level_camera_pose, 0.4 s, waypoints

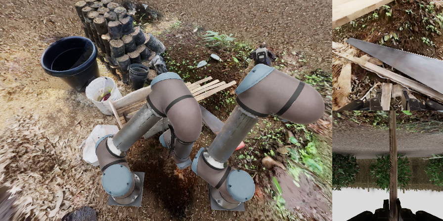R 519 643 792, 24 -1 97, -97 -2 24, 13. L 189 1056 576, 34 76 56, 88 -4 -47, 34. Camera 1064, 0 85 52, 100 0 0
R630661448524499597403498524013 L547764394534576556588496453034

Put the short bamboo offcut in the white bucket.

R630661448524499597403498524000 L547767398533574559589496455034
